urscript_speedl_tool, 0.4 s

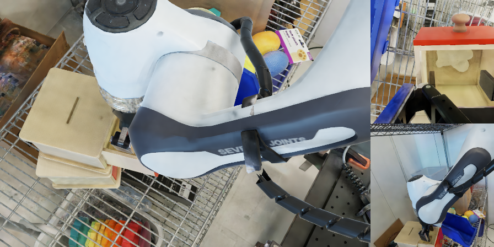R -89 622 257, -8 100 4, -26 1 -97, 61. Camera 823, 0 92 39, 100 0 0

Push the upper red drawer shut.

speedl(in_tool([0.150, 0.001, -0.023, 0.00, -0.56, 0.00]), a=5)
rq_move(79)
